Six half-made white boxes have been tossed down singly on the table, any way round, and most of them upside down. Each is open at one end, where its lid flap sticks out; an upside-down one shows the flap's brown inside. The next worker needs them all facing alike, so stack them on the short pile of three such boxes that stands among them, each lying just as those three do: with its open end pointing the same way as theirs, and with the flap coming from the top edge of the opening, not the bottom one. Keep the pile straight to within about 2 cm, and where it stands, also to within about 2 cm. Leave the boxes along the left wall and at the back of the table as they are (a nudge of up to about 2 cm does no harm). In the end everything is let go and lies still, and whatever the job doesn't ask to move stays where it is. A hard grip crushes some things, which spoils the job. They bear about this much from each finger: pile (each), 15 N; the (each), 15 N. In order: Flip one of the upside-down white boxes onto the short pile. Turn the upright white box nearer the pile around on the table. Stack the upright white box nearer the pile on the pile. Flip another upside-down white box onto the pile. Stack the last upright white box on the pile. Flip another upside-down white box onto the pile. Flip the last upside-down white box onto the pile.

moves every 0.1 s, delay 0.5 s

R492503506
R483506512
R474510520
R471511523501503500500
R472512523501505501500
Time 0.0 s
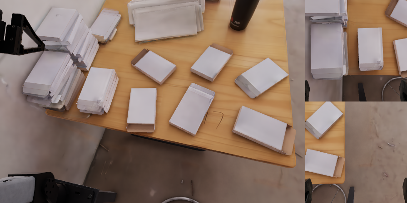C563 R600564282511588546597499477098 L426566317510589544598500479098

R472514524501506501500
R472514525501506501500
R471514525501506500500
R481511518501506500500
R480511518501506500500
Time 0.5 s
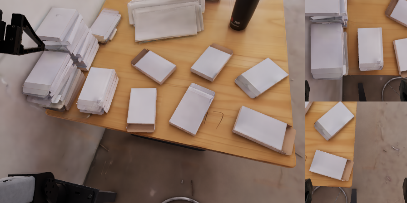C563 R590566289509588547599499483098 L426566317510589544598500479098

R477511520502505500500
R470513525503504500500
R478511518502504500500
R478512517501504500500
R475511519502504500500
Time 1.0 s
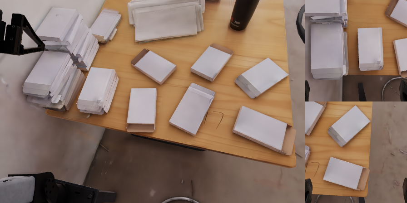C563 R578571298509587548599500483098 L426566317510589544598500479098

R468514523503503500500
R476510518503504500500
R476510516503504499500
R473510517503504499500
R466513520503503500500
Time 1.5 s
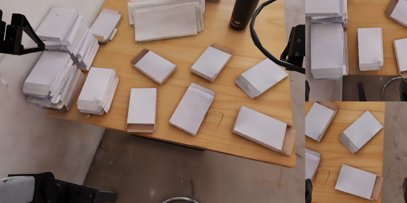C563 R567576306508586550599500484098 L426566317510589544598500479098

R476508516503503500500
R476505516505503500500
R471502518507503501500
R464506519506502501500
R462510517506503501500
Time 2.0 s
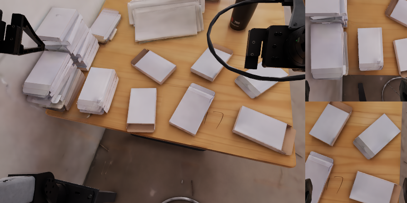C563 R554582312508586550599499485098 L426566317510589544598500479098

R462509517506503501500
R465506515506503501500
R465507515507503501500
R463508514507503501500
R467506512506503501500
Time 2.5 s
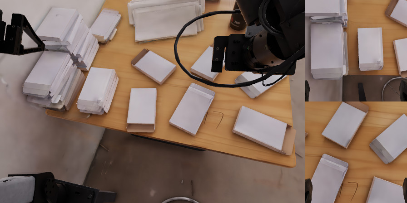C563 R541589317508585552599499487098 L426566317510589544598500479098

R466507511506503501500
R464507511508503501500
R469505509507502501500
R468508507506502501500
R466508508507502501500
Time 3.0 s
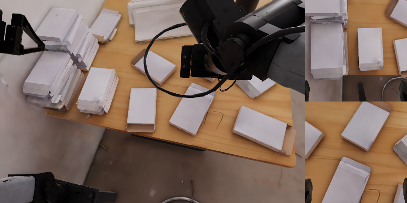C563 R526597321507584554599499489098 L426566317510589544598500479098

R472504508507503501500
R470507506506502501500
R468507508507502502500
R463509508508502502500
R462513505507501501500
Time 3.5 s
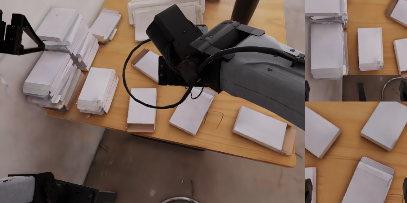C563 R514603322507582557600498490098 L426566317510589544598500479098

R465512505507501501500
R467510506508501501500
R470509506508502501500
R471509506508502501500
R474509506507501502500
